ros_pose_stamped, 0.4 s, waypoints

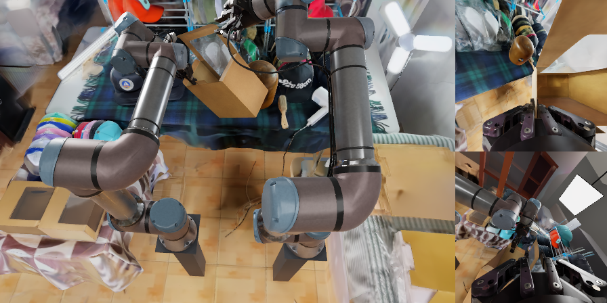R 450 86 641, 39 68 -62, 84 0 54, 30. L 469 200 389, -1 -61 -79, -41 -72 56, 3. Camera -346 7 1198, 53 5 -85, 5 -100 -2
right_pose: {position: {x: 0.4503, y: 0.0858, z: 0.6415}, orientation: {x: -0.560, y: -0.705, z: -0.432, w: 0.064}}
right_gripper: {position: 0.0298}
left_pose: {position: {x: 0.4686, y: 0.2000, z: 0.3886}, orientation: {x: 0.925, y: -0.201, z: 0.064, w: 0.315}}
left_gripper: {position: 0.0030}

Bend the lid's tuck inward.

right_pose: {position: {x: 0.4751, y: 0.1102, z: 0.6308}, orientation: {x: -0.506, y: -0.725, z: -0.464, w: 0.060}}
right_gripper: {position: 0.0304}
left_pose: {position: {x: 0.4687, y: 0.2001, z: 0.3889}, orientation: {x: 0.925, y: -0.200, z: 0.064, w: 0.315}}
left_gripper: {position: 0.0000}
